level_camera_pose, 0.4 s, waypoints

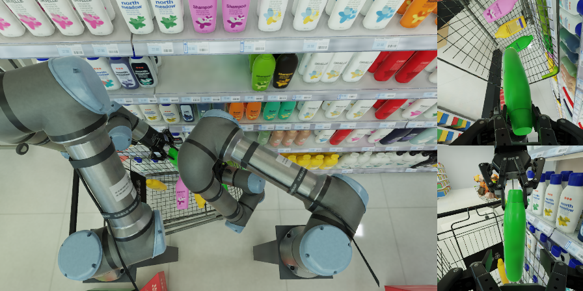R -131 1130 354, -87 35 34, 39 5 92, 78. L -201 1073 387, 60 76 -24, 40 -2 92, 39. Camera 948, -1 93 37, 100 1 0
R467783338413535534539505592078 L450768347560576476540498592039

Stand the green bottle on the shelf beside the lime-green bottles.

R457787343413535534538506592078 L450768347560576476540498592000
